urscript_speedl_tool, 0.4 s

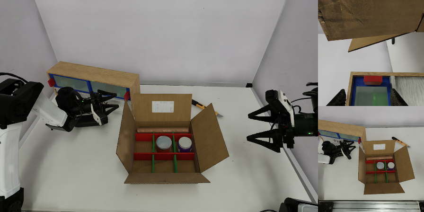R 269 404 367, -85 42 32, -35 1 -94, 85. L -173 537 620, 95 -1 30, 1 100 -1, 58. Camera 678, 1 67 74, 100 -2 0

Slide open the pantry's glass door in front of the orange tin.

speedl(in_tool([0.000, 0.000, 0.000, 0.00, 0.00, 0.00]), a=5) # right
rq_move(24) # right
speedl(in_tool([0.000, 0.000, 0.000, 0.01, -0.01, -0.01]), a=5) # left
rq_move(100) # left
